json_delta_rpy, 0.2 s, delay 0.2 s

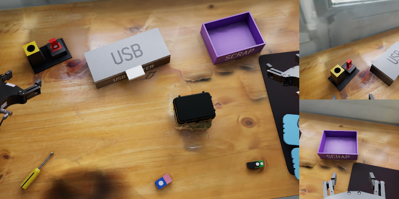R 463 -326 116, 78 22 -59, 28 -96 0, 71. L 457 296 110, 76 -32 -57, -36 -93 3, 71. Camera 125 14 812, 36 -2 -93, -5 -100 0

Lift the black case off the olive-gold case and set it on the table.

{"left": {"position": {"x": -6.8, "y": -26.0, "z": -1.7}, "rotation": {"roll": -0.1, "pitch": -0.2, "yaw": -4.8}}}
